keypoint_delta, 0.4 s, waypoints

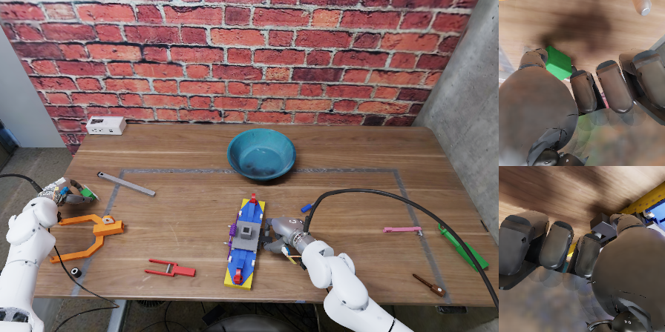R 53 858 448, -46 88 10, -18 2 -98, 19, tips -18 -142 245, -16 -170 246, -3 -137 150, 18 -140 143, 34 -151 127. L -568 868 619, 22 93 28, -79 0 62, 37, tips -47 143 238, -47 190 238, -19 146 142, 0 150 131, 19 159 122. Camera 890, 0 75 66, 100 0 0

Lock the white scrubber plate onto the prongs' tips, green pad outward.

R500500500496500481503500519t500500500i500501500m500500500 L547453500533501473470502514t500500500i500500500
